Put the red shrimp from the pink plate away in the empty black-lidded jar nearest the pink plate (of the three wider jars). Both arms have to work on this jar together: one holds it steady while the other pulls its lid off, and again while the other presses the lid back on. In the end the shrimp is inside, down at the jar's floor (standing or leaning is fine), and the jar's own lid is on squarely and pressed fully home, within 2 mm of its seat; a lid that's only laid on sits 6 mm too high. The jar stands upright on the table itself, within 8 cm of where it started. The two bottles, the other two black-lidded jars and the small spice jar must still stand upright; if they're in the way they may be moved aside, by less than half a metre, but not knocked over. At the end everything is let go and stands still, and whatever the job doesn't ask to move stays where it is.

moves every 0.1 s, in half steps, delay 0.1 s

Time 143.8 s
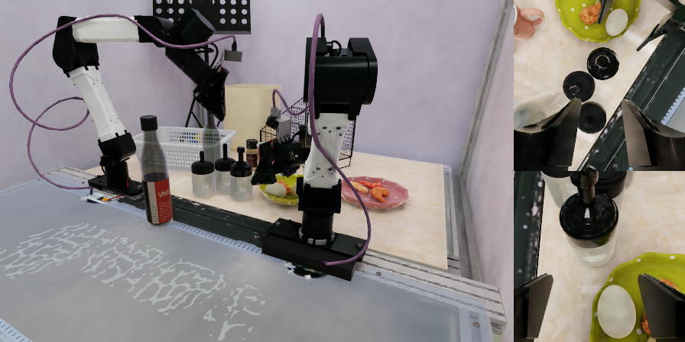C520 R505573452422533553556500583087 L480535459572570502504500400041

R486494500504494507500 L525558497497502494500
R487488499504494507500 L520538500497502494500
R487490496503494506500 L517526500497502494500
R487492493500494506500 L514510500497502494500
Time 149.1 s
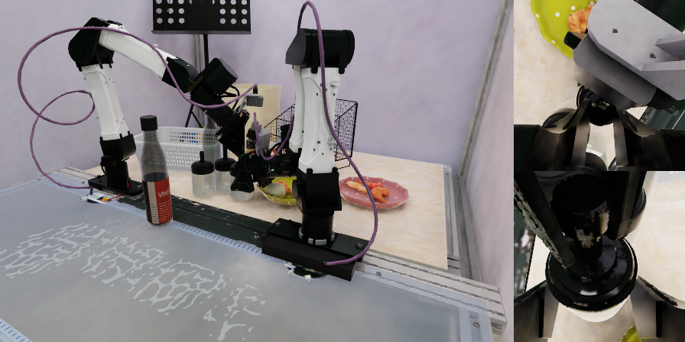C520 R490580460418523553555500584065 L492560459572570501502499400020

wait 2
R507524490489502497490
R514548480476506493490
R519568469466508489490 L500494500
R528590457455510487490 L503492500500500497490
R532600453449512484490 L508480500500500494490
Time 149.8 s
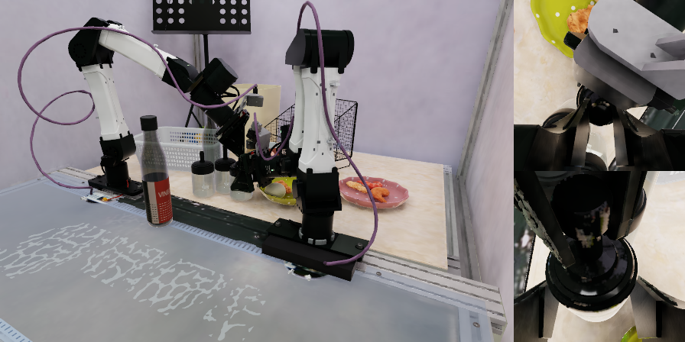C520 R490580460418522553554500584065 L492560459572570501502499400020

R536606446445512482490 L513470501500500492490
R537606444445514482490 L517460500500500489490
R539606446445514482490 L521448501498500487490
R539606446443516481490 L523438500500500486490
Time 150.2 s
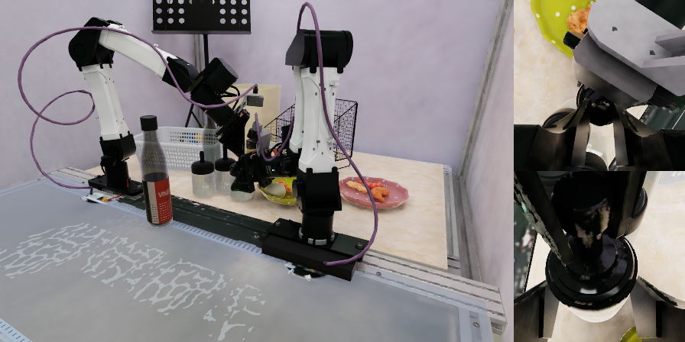C520 R490580460417521552553500585065 L492560459571570501502500400020

R539606446443516481490 L523428500498500484490
R536606446443518481490 L517418500500500486490
R534606444443518481490 L511408500498500487490
R533606446443518481490 L500406500498500493490
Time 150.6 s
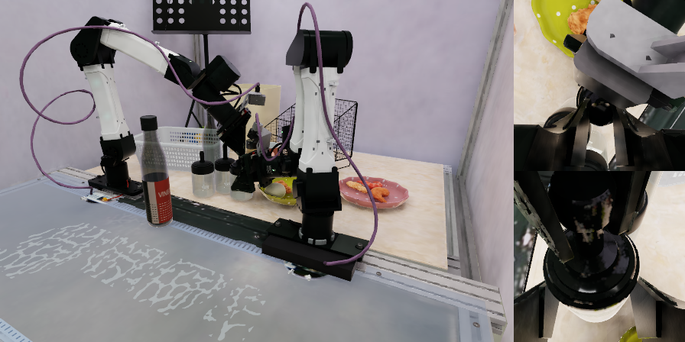C520 R490580460417521551552499585065 L493557459570572501502500400020

R529606444443518481490 L487424499499500499490
R521578459457514487490 L480452500
R511552472473510491490 L480474500
R505524486486508495490 L482488502
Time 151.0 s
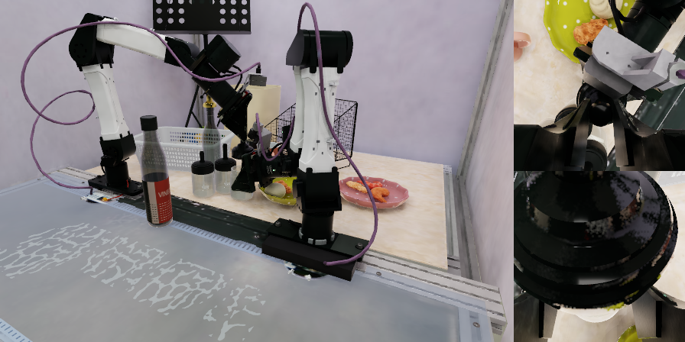C520 R490580460417521551552499585065 L494547459571570501502500400020

R497498497499504499490 L483492500
R499500496 L487488502
R499502496 L489488500
R500502494 L492488500
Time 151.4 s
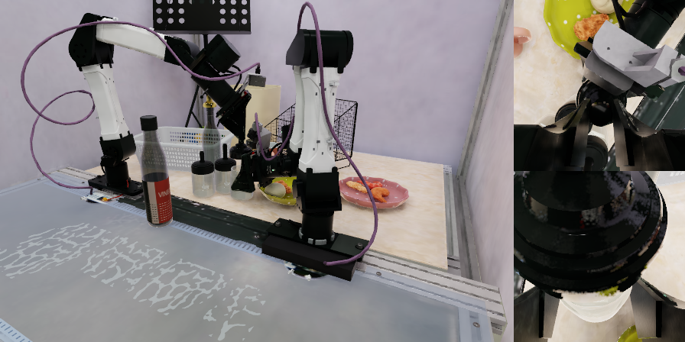C520 R490580460418522552553499585065 L492547459570572501502500400020

R499502496 L494490500
R500502494
R500502494
R500502494 L501504499
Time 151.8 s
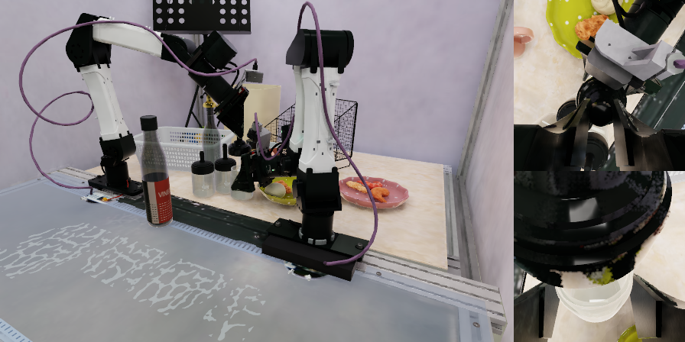C520 R490580460418522553554499584065 L491545459571571501502500400020

R499502496
R499502496
R499502496
R500502497
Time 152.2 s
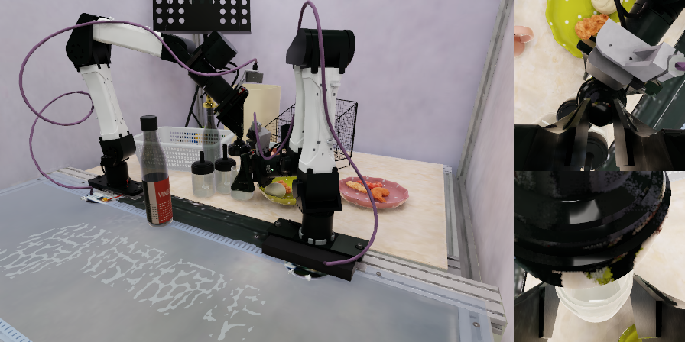C520 R490580460419523554555499584065 L491545459571571501502500400020

R499502496
R500502497
R500502497
R500502497
hold
R500502497
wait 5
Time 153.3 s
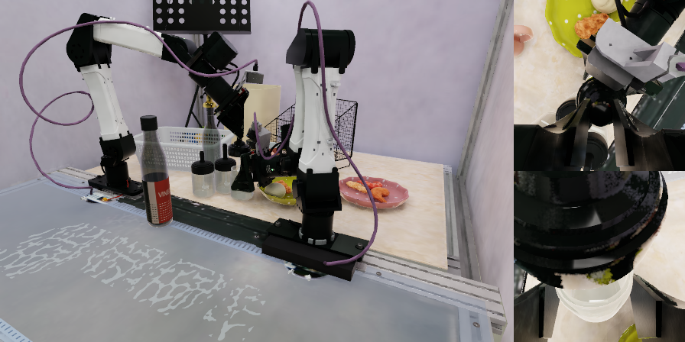C520 R490580460419523553555500584065 L491546459570571501502500400020

hold
hold
hold
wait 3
R500506497499500499522
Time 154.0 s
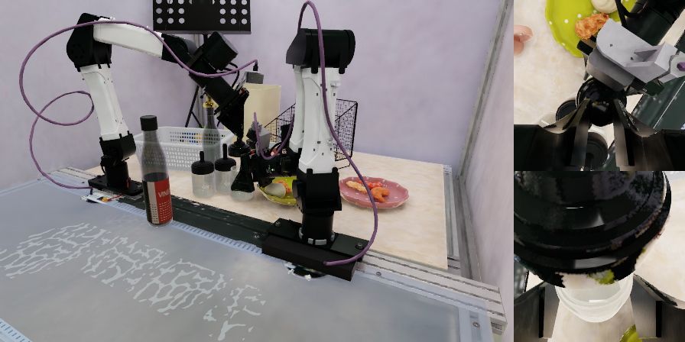C520 R490580460418523553554500584065 L491546459570571501502500400020

R500508494496500499522
R503514489493498499521
R504512490493496496500
R510518481486494495500
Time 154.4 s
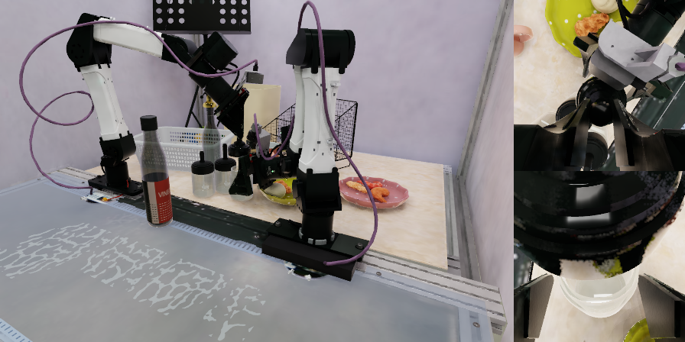C520 R490582458418524552554502584086 L491546459570571501502500400020

R518528470479492490500
R530526457473492488500 L499500501
R539526446469490486500 L496502501499500501490
R550508440471490481500 L493498502500500503490
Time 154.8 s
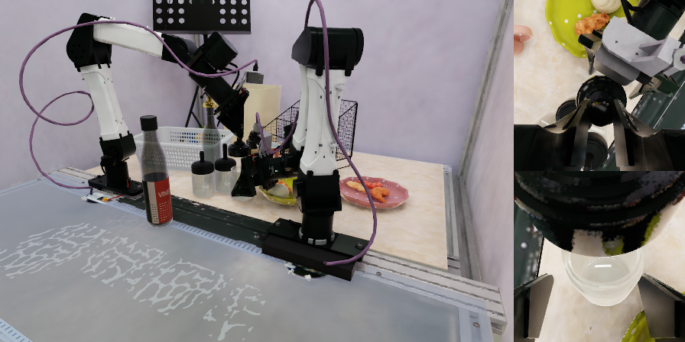C520 R492582455417529548551505586086 L491546459570571501502500400020

R560492441477490478500 L490496502
R580474449483494469500 L486484500500500506490
R593456456488494463500 L482476502502500507490
R618444470487498456500 L482460502500500508490
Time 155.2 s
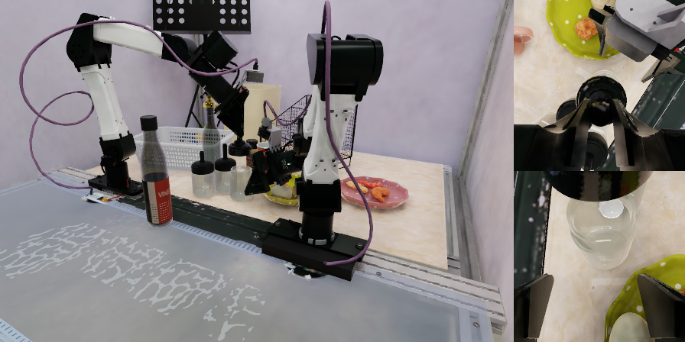C520 R500580451420538546552506585086 L492545459570571501502500400020

R635436478488502449500 L480452503502500510490
R660442488482508444500 L479444505502498510490
R672454492478512440500 L477442503502498510490
R670472497471512438500 L468448505502498510490
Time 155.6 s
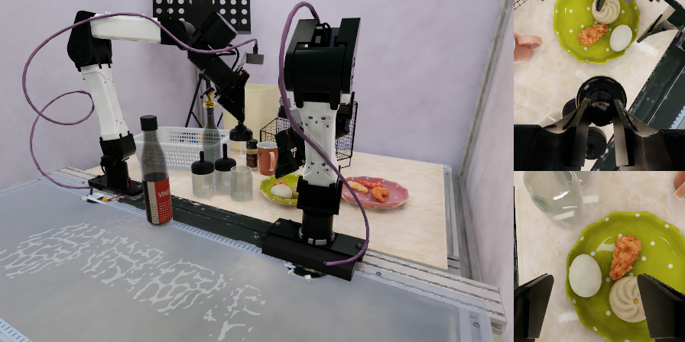C520 R524567453436556553561495579086 L492533459572569501502499400020

R670476506468512435500 L459454505502498510490
R669470527472512434500 L445466505502498510490
R670462545473516433500 L435472504502498510490
R664464564479514435500 L419476503503498508490
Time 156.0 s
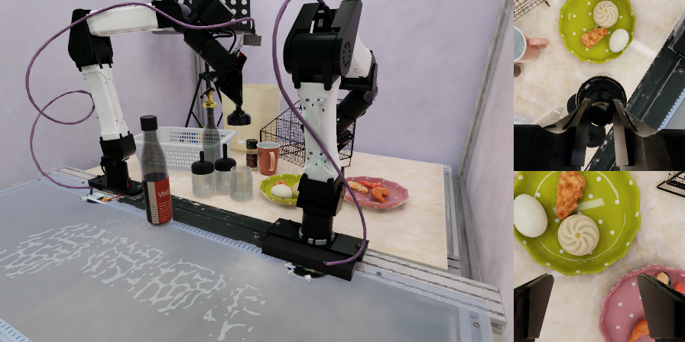C520 R548562458459577549566488574086 L490524459572569501503498400020

R657468577482514438500 L405472503
R636482578486512445500 L402472503501498501490
R620494577491512452500 L405478506
R594514566495510462500 L418492504503498503490
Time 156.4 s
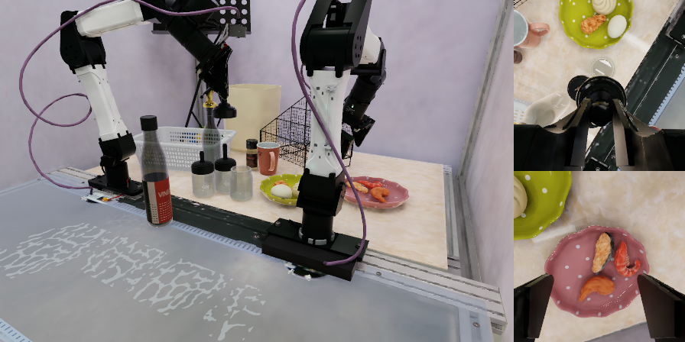C520 R567560468482588543567479571086 L480519459573569500502498400020

R575524564501506467500 L429510504504498507490
R553538549502504475500 L446522504504500510490
R537546536503502480500 L458524506506498511490
R523550522503502486500 L468522508504498510490
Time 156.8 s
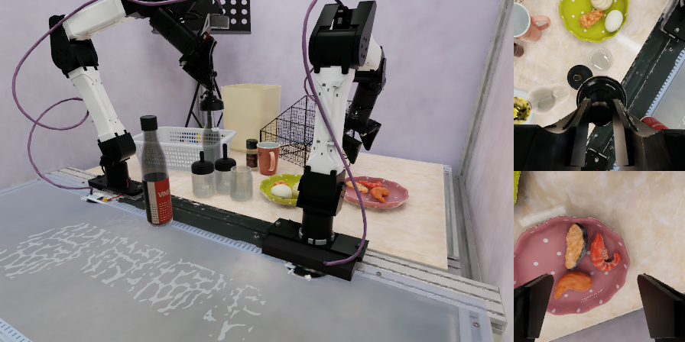C520 R575566474493591540566474570086 L473515458575566499501497400020

R516554512498500490500 L475522506504498510490
R513542513500500492500 L477522506504498507490
R513530515500500492500 L477520506504498507490
R513516515503500491500 L477520506504498507490
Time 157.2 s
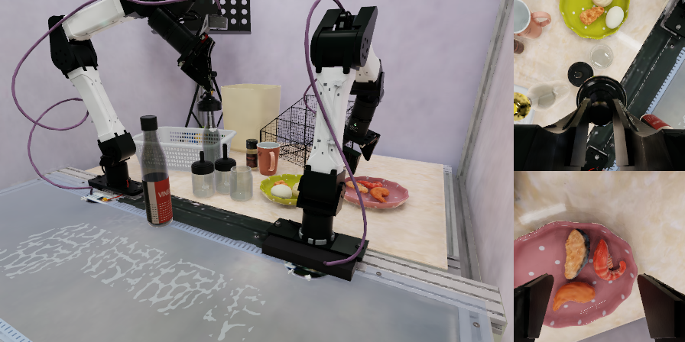C520 R576573474493592538567476570086 L472516458574567499502497400020

R513506515503500491500 L480518506504500507490
R513502515503500491500 L483516506504500507490
R512502514501500493500 L487512504503500506490
R510502513501500493500 L494508503
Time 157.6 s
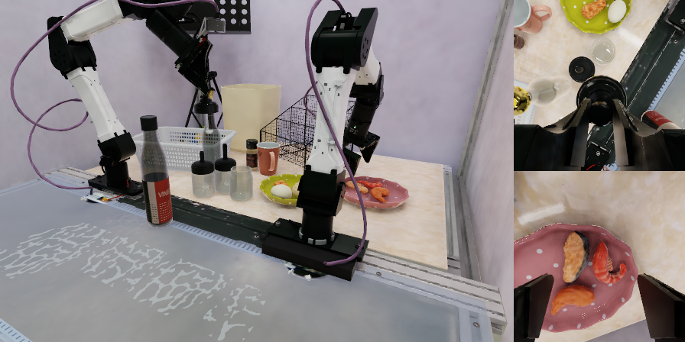C520 R576575474494592539567475570086 L470517458573568500502498400020

R510502513501500493500 L497504500
R509502511501500493500
R507500510
R506498506
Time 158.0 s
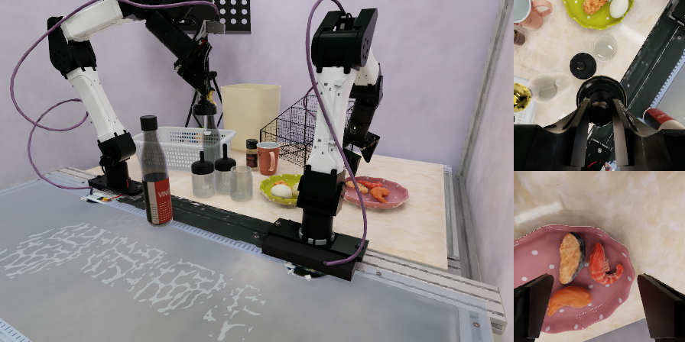C520 R577575475495592539566474570086 L469518459572570501502499400020

R503498503
hold
hold
hold
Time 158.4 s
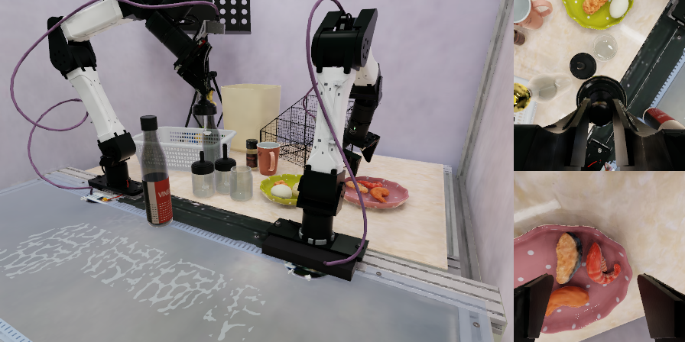C520 R577575475497592539566472570086 L469518459572570501502499400020

R503500508501498499460
R506504514504496499460
R507516518504494499460
R510524521506494497476
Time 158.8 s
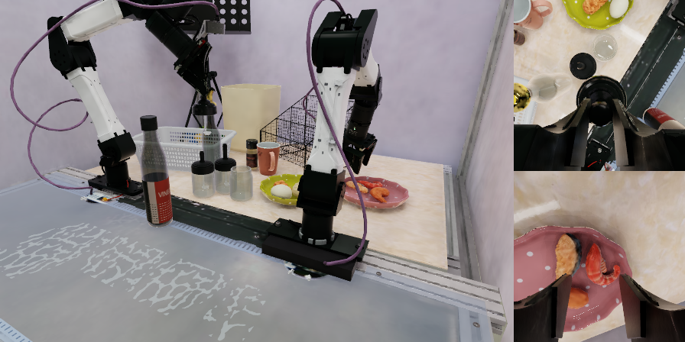C520 R577576476497592539566472570046 L469518459572570501502499400020

R509532520504494499480
R506540517501492499490
R502542510500492500500
R497544503499492501500
